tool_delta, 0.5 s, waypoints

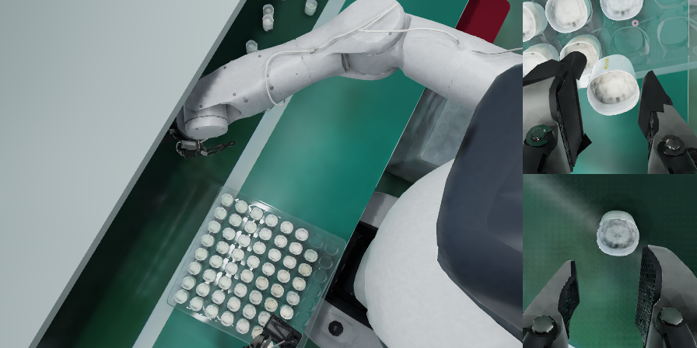R -187 933 241, -35 94 -5, -14 0 99, 34. L 13 911 -216, 18 94 28, 82 2 -58, 28. Camera 1011, 0 98 18, 100 0 0

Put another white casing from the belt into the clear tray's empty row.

R508507514497499508499 L507511515498501500472
